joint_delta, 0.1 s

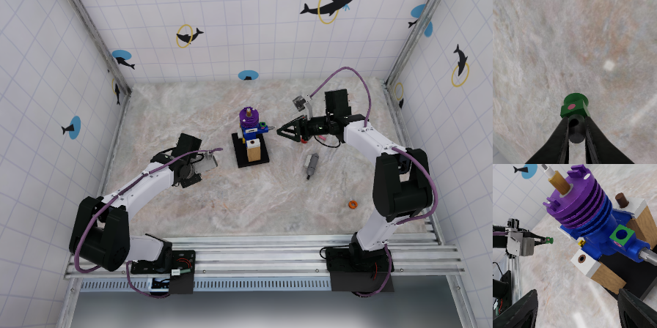R joints 12 98 68 -16 -60 -2, 371 -83 194, 17 92 -36, 70 -37 -61, 57. L joints -23 77 45 -34 -15 47, 291 234 86, 46 10 -88, -80 -38 -46, 12. Camera -174 2 945, 49 4 -87, 0 -100 -4

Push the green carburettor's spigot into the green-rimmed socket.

R514544465474442682493 L341478405803411292493
